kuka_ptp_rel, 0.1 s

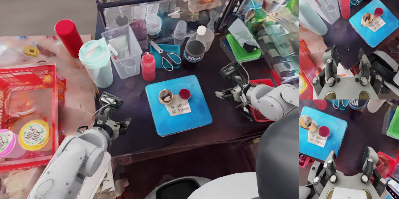R joints -59 -20 47 -126 -27 32 46, 420 -244 172, 61 17 -77, 29 -96 3, 86. L joints 56 -20 -45 -122 24 2 -38, 416 187 206, 53 -47 -71, -66 -75 0, 59. Camera 175 152 954, 34 -11 -93, -30 -95 0

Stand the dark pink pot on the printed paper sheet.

R: PTP_REL {A1 -2.59, A2 3.93, A3 1.33, A4 -0.71, A5 3.68, A6 -0.62, A7 -4.69}
R: GRIP(92.4)
L: GRIP(59.8)
